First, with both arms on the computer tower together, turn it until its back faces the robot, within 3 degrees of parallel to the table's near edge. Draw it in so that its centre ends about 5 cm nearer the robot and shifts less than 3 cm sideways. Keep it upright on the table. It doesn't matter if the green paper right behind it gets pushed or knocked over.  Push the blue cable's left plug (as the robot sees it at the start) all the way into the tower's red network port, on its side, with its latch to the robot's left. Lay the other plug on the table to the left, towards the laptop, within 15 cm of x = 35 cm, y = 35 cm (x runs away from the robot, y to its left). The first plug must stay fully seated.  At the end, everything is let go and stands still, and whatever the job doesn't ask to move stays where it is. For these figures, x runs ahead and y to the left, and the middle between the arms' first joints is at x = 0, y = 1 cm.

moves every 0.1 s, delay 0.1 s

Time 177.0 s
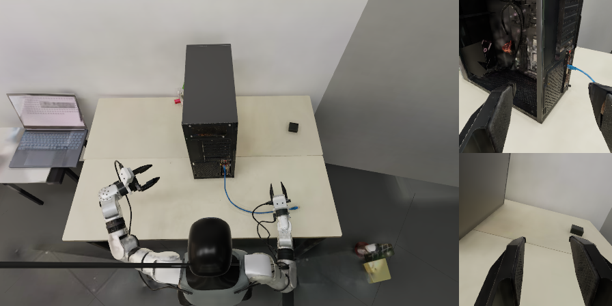C559 R553758366495495600598480504036e553758275 L434724365581507558559499419058e415734298

R511507486490519510500
R509509486490519510500
R507511486489519511500
R506512485489518511500
R506513485488518510500
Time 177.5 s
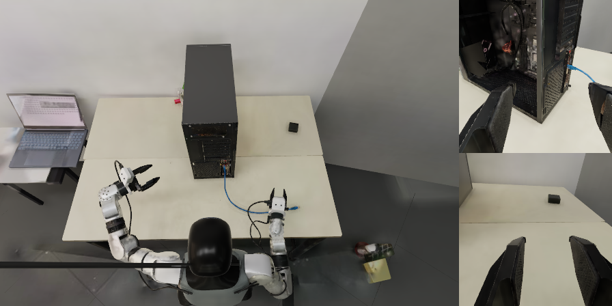C559 R556762362520509598598491481036e549760271 L434724365581507558559499419058e415734298

R505513485488518510500
R505513485488518510500
R504514484488517510500
R506514483488517510500
R505514483488518510500
